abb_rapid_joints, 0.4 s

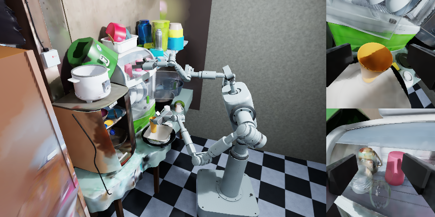R joints 19 81 49 -77 3 78 40, 891 -205 695, 98 -13 -12, -13 -99 0, 75. L joints -144 -99 143 -93 -7 56 -33, 718 -97 262, 59 -66 -46, -61 -74 28, 88. Base. Camera 462 1326 1238, 11 -85 -52, -99 -13 0
T_ROB_R: MoveAbsJ [19.4,81.2,49.4,-76.5,3.2,78.4,40.2], vmax, fine, tool0;
T_ROB_R: g_MoveTo 74.8;
T_ROB_L: MoveAbsJ [-144.1,-98.9,143.4,-92.8,-7.4,55.9,-33.2], vmax, fine, tool0;
T_ROB_L: g_MoveTo 87.8;
Set_base [0.0,0.0,0.0];

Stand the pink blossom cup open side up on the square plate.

T_ROB_R: g_MoveTo 75.3;
T_ROB_L: MoveAbsJ [-139.5,-99.1,141.3,-98.0,-2.1,53.3,-54.4], vmax, fine, tool0;
T_ROB_L: g_MoveTo 88.0;
